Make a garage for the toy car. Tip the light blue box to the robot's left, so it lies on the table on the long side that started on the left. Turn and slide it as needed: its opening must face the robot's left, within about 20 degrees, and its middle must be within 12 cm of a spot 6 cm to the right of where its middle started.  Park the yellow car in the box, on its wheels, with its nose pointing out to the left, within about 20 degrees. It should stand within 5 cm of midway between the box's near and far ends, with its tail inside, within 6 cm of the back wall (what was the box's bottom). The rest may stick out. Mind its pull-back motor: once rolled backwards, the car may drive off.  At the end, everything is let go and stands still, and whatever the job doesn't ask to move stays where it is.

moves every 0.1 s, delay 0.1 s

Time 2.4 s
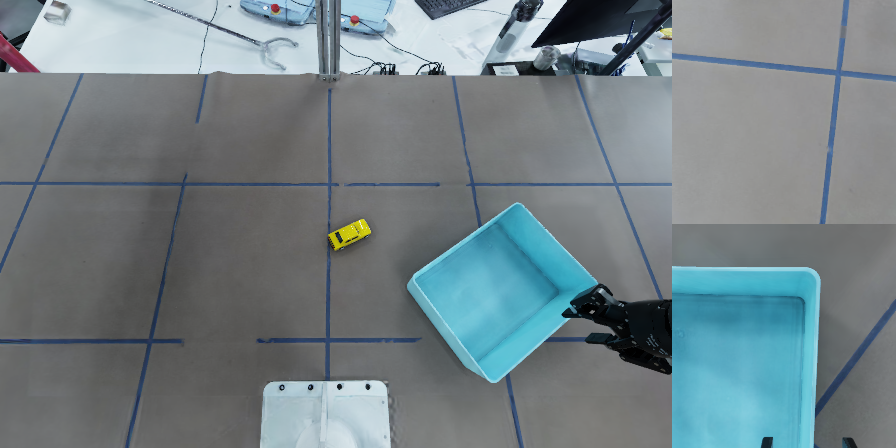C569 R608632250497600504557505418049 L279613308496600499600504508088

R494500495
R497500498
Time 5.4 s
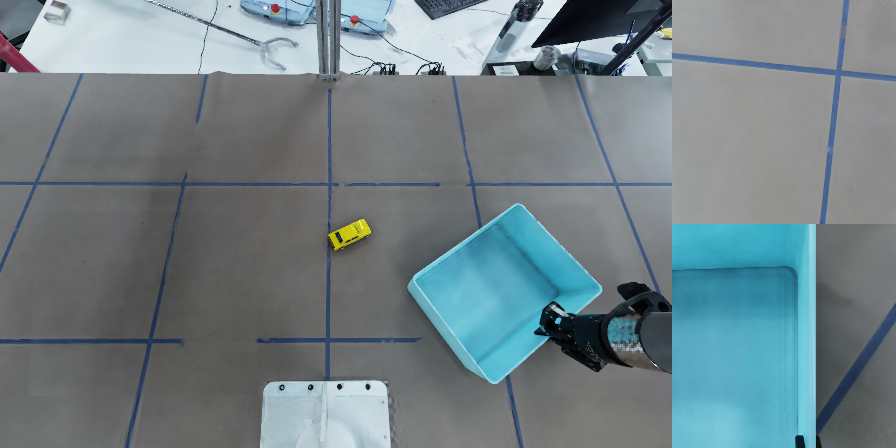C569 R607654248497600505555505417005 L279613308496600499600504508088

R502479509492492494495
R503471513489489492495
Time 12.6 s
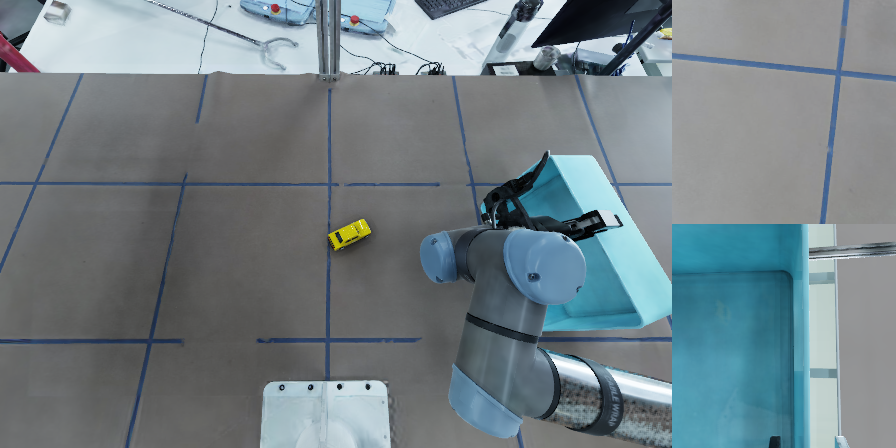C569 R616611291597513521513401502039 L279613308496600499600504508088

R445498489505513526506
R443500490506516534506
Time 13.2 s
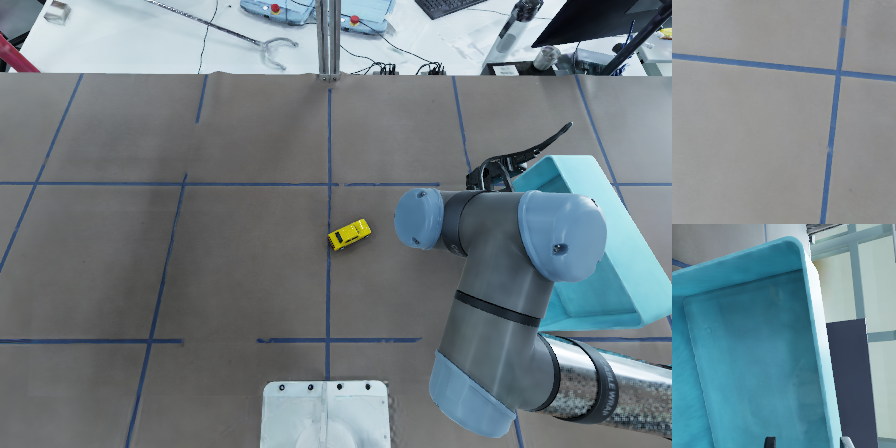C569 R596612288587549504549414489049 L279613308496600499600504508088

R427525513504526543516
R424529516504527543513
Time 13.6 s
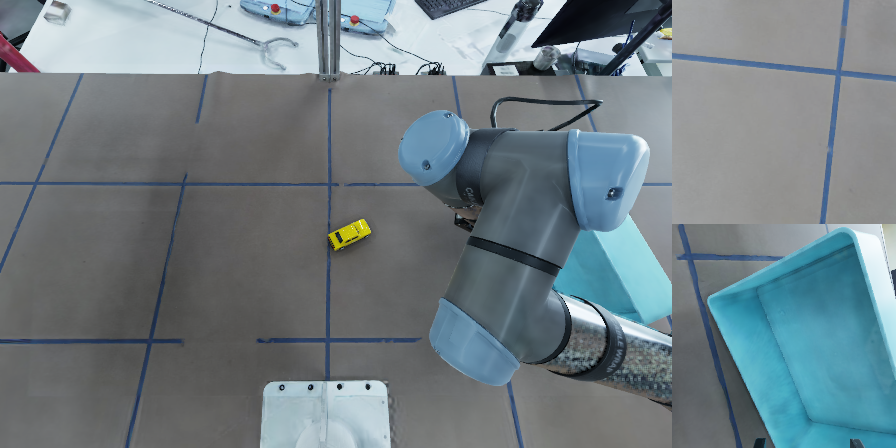C569 R578619291564576490572436473063 L279613308496600499600504508088

R413534521502531540518
R410535522502532539515
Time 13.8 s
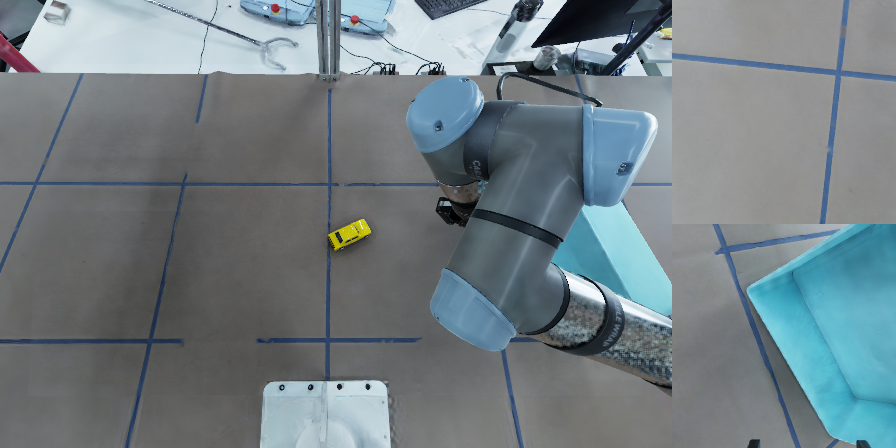C569 R568623293548586484578450462070 L279613308496600499600504508088

R406536524501534537510
R404538524501535536508
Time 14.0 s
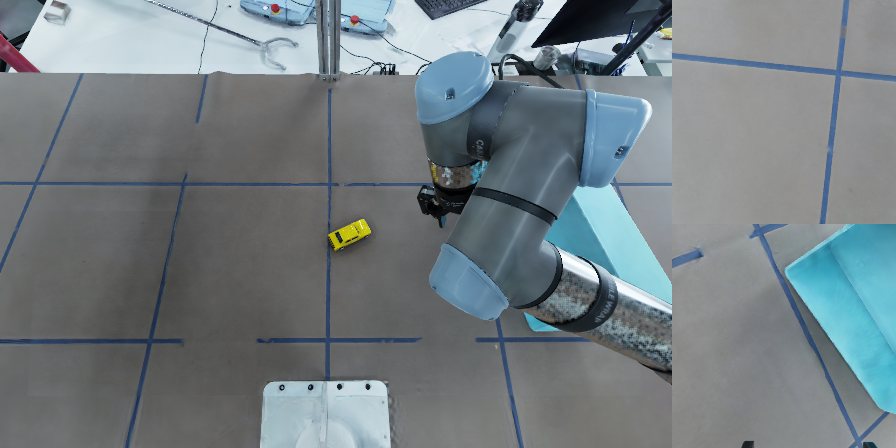C569 R557628296531593479579463451078 L279613308496600499600504508088

R404538525501536533500
R404538525502537531500
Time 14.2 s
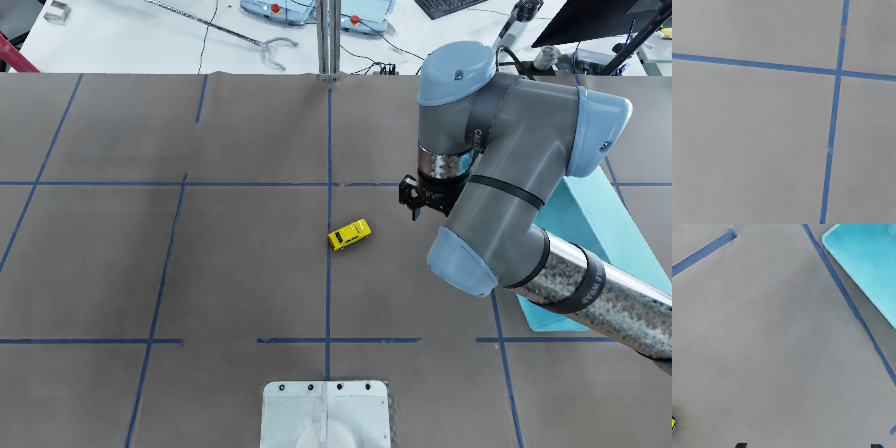C569 R545633299514596477575475439080 L279613308496600499600504508088

R411536523502534527500
R418533521502532524500
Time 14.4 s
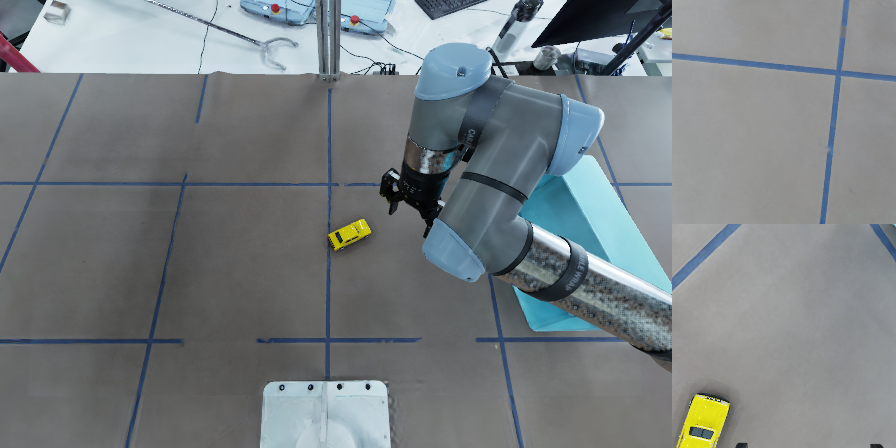C569 R534637302498597477568485428080 L279613308496600499600504508088

R430529516502527520500
R440525513502523517500
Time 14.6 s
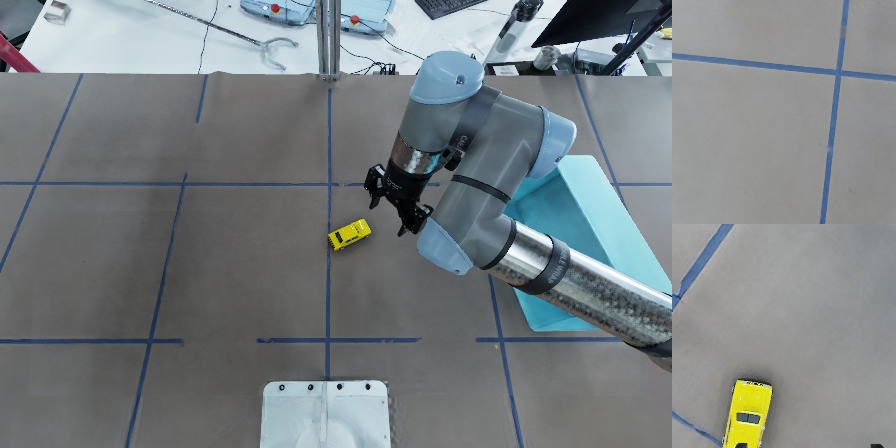C569 R524641305486597479559491419080 L279613308496600499600504508088

R453519510502518513500
R463514508502514510500
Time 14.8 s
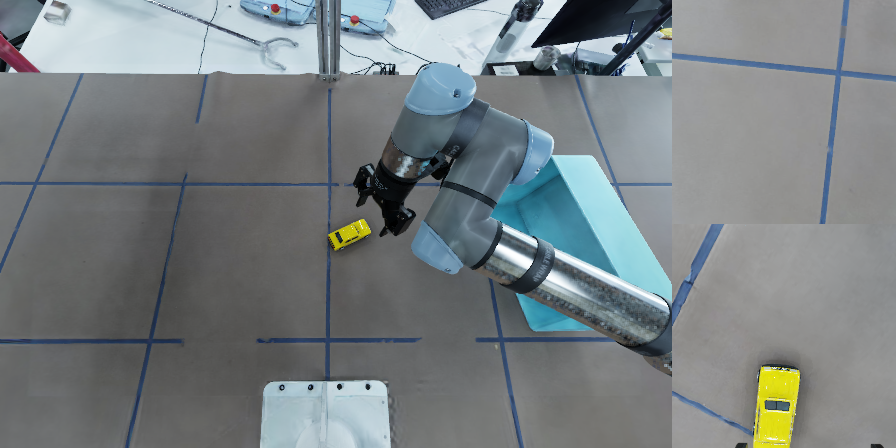C569 R517644307478596482551496414080 L279613308496600499600504508088

R476508505502509507500
R485505503501505504500
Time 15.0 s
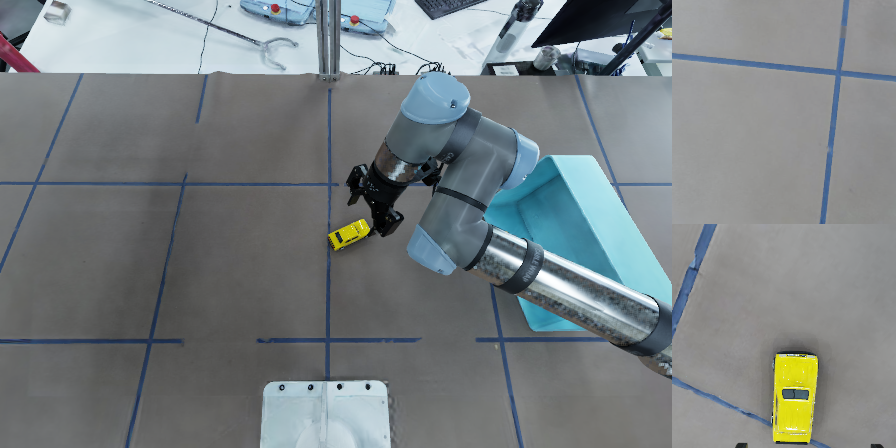C569 R513646308473595484547498411080 L279613308496600499600504508088

R492502501501502502500
R496501500
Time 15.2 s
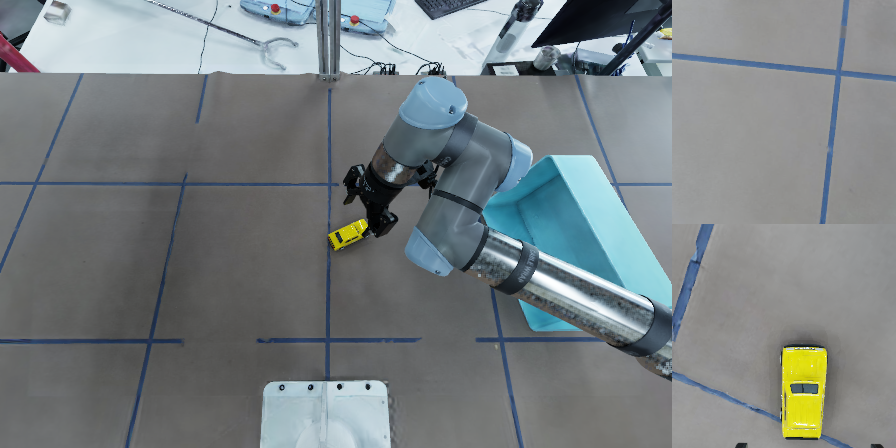C569 R512647308472595485545499411080 L279613308496600499600504508088

R498500500
hold
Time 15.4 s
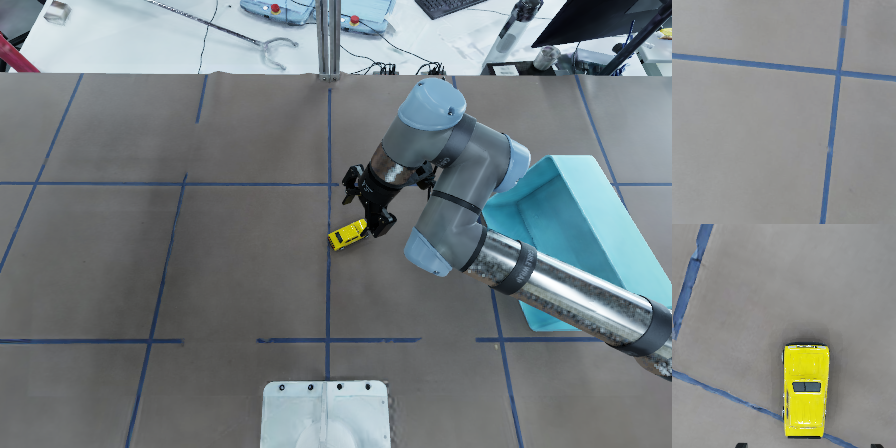C569 R511647308472595485545500411080 L279613308496600499600504508088

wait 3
R500508499
R500517498500501501500
R501530497
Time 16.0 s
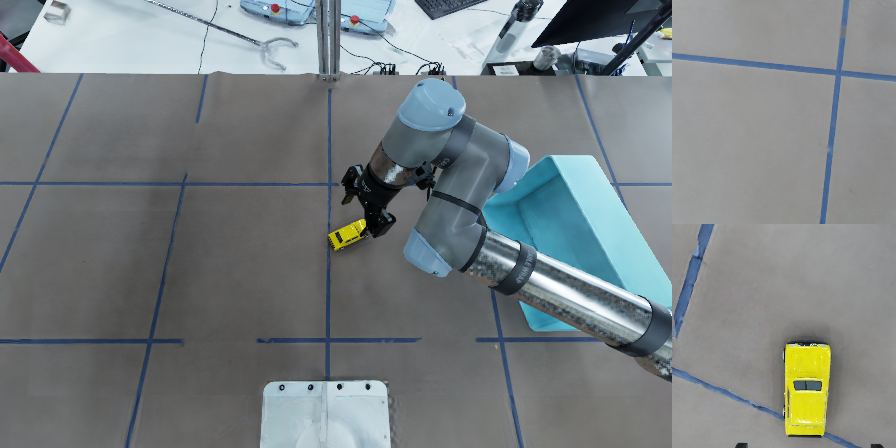C569 R511647308471595485545500411080 L279613308496600499600504508088

R502541497
R503545497500502500495
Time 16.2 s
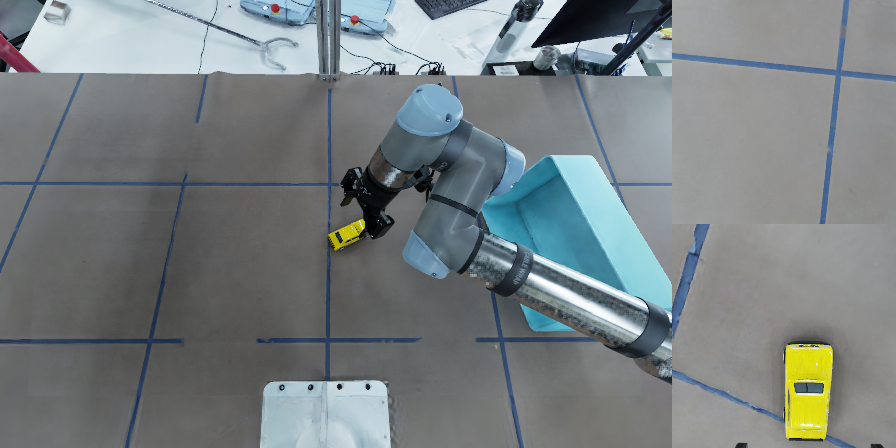C569 R511651308470594486545500411080 L279613308496600499600504508088

R503546498500502500495
R503541498500501500491
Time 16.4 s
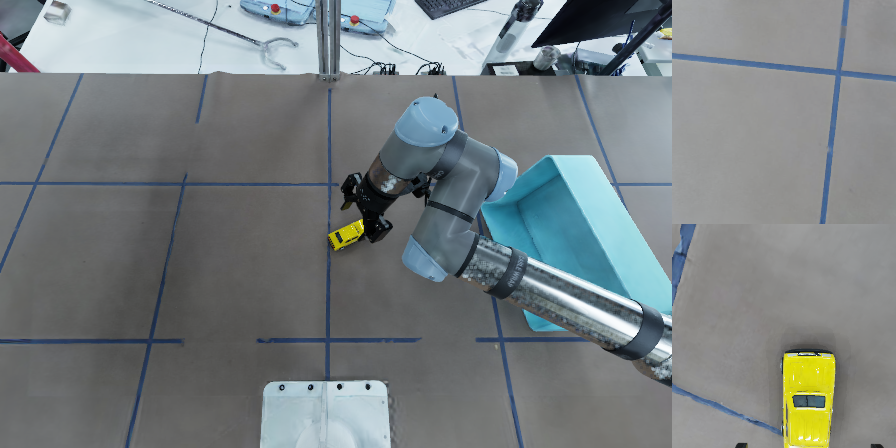C569 R511656307470594486544501410080 L279613308496600499600504508088

R503536499499501500491
R503528499499501499492
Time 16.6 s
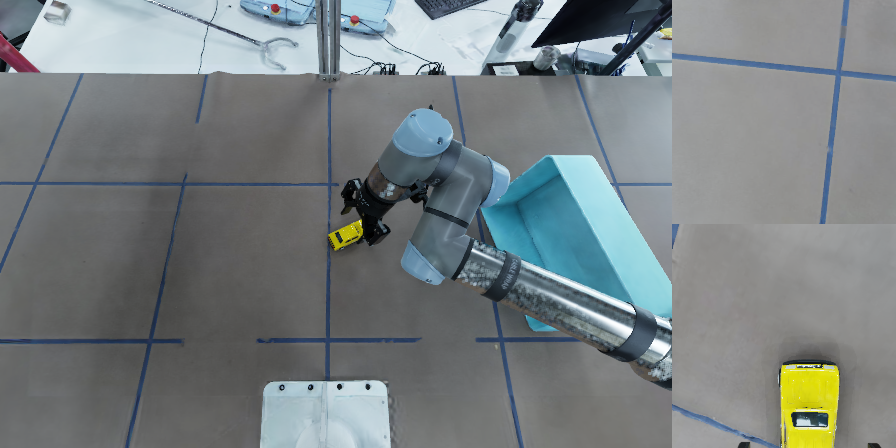C569 R511661307470594486544501410075 L279613308496600499600504508088

R502521500499500499494
R501513500500500500485
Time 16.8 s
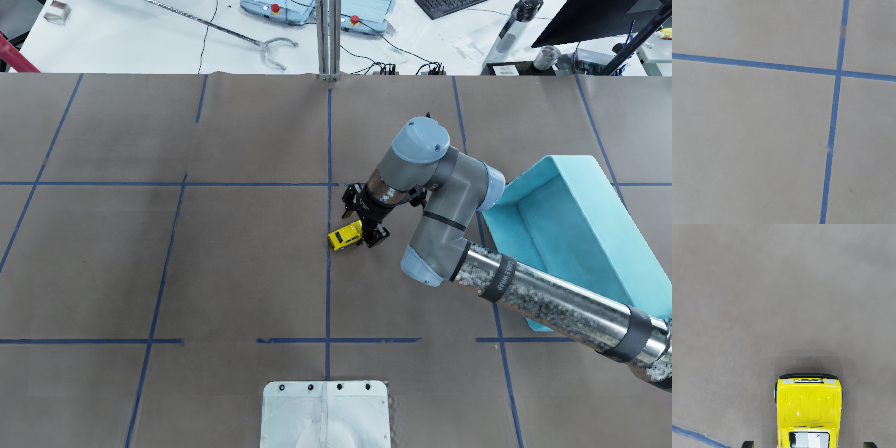C569 R511664307470594486543500410071 L279613308496600499600504508088

R500507500500500500486
R500504500500500500460
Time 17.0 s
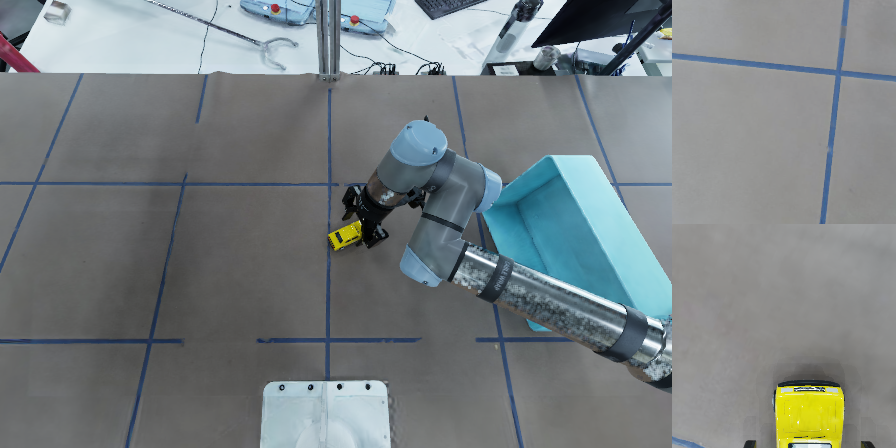C569 R511666307470594486544500410069 L279613308496600499600504508088

R500502500500500500460
R501501500500500500460
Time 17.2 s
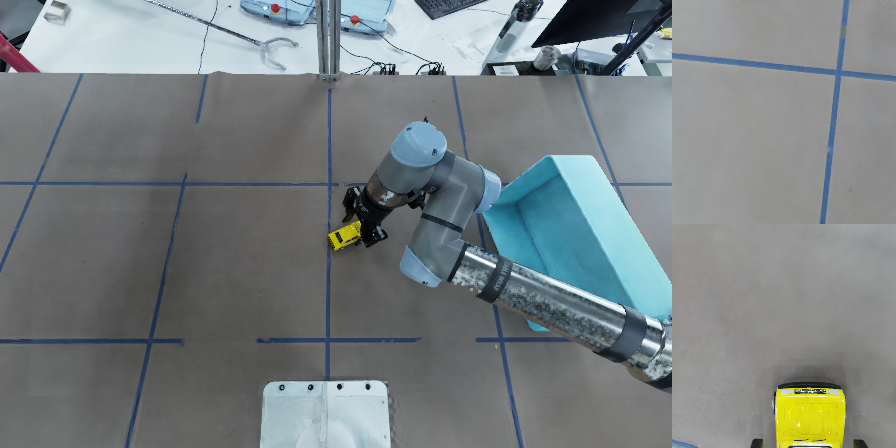C569 R511666307470594486544500410057 L279613308496600499600504508088

R501500500500500500460
R500500500500500500460
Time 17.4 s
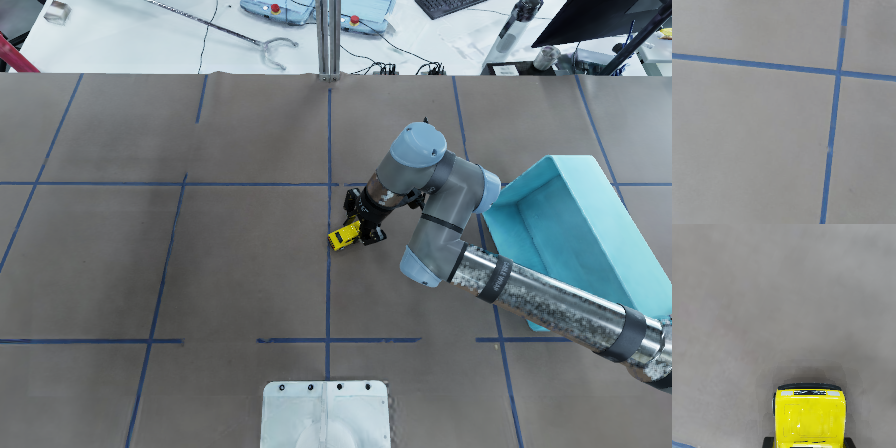C569 R511666307470594486544500410043 L279613308496600499600504508088

R501500500500500500460
R501500500500500500460
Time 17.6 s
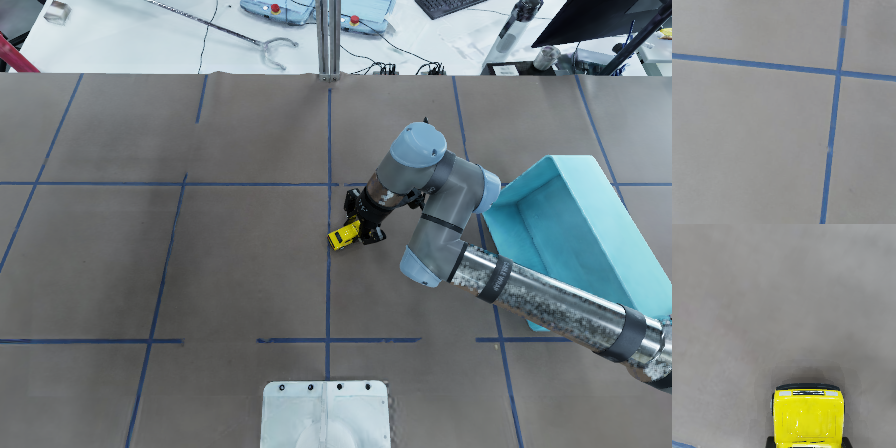C569 R511666307470594486544500410043 L279613308496600499600504508088

R501489500500496500460
R501479500500492500490
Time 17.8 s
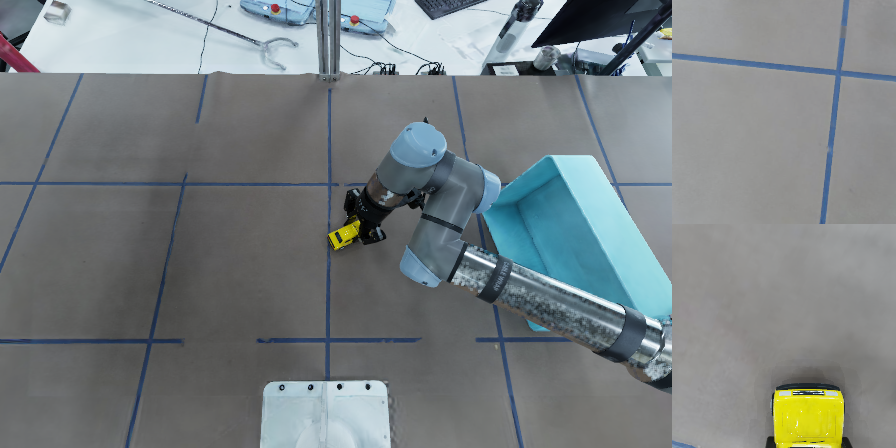C569 R511666307470594486544500410043 L279613308496600499600504508088

R505467498500480500490
R508458497500469500490
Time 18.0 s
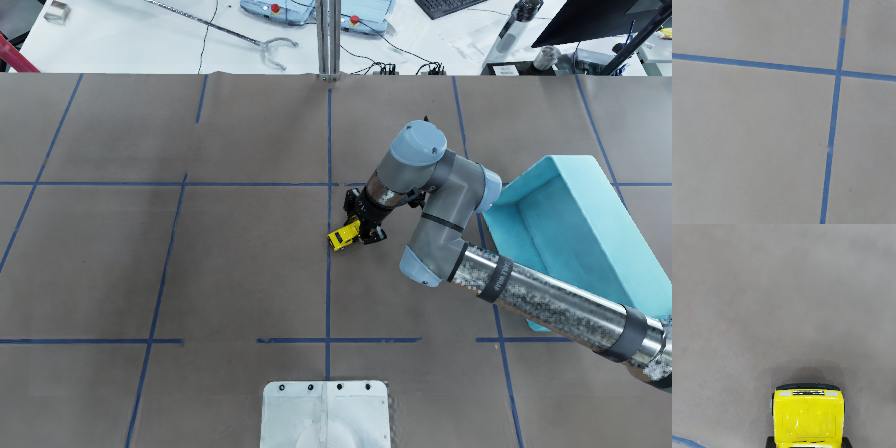C569 R512664307471594484547500412043 L279613308496600499600504508088

R517458492500460500490
R525460488499455501490
